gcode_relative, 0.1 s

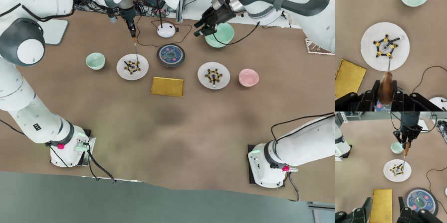R 452 -86 419, -2 71 -71, 100 2 0, 49. L 536 238 285, 1 -2 -100, 91 42 0, 24. Camera -230 -12 1044, 40 3 -92, 9 -100 1

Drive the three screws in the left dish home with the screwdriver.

T1 G91 G1 X0.0 Y0.0 Z0.0 A0.0 B0.0 C0.0 S48.5
T2 G91 G1 X0.0 Y0.0 Z0.0 A0.0 B0.0 C0.0 S0.0
